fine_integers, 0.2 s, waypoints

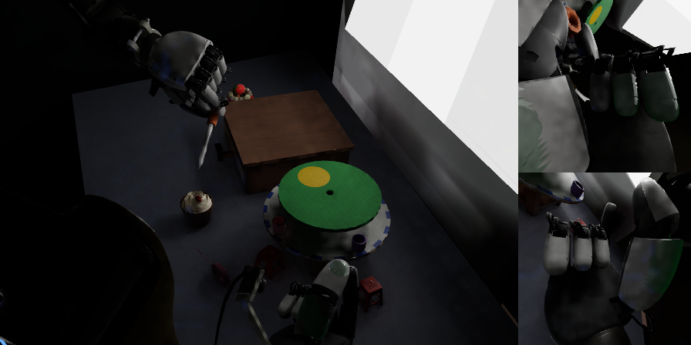R 460 -239 148, 78 15 61, -55 -30 78, 28, tips 30 101 70, 32 47 74, 19 75 5, 35 73 -7, 50 72 -24. L 389 137 175, 12 -44 -89, 53 -73 43, 14, tips 39 -97 65, 37 -57 67, 19 -76 8, 34 -74 -5, 46 -74 -24. Camera 222 -608 667, 25 73 -64, 95 -32 0
46048,-23869,14834,7572,7578,17953,2812,2981,10064,6957,3179,4703,7401,1924,7537,493,3527,7300,-719,4974,7209,-2415,38911,13667,17483,25558,7807,-135,1382,3917,-9729,6464,3714,-5721,6703,1917,-7595,807,3409,-7351,-535,4581,-7370,-2409

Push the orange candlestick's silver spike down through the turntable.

46040,-23852,14842,7569,7581,17959,3411,2984,10015,6948,3179,4755,7385,1924,7537,493,3526,7300,-720,4971,7208,-2418,43056,9116,21803,26428,3509,3214,0,3917,-9744,6467,3714,-5719,6704,1920,-7596,811,3406,-7351,-539,4579,-7369,-2412
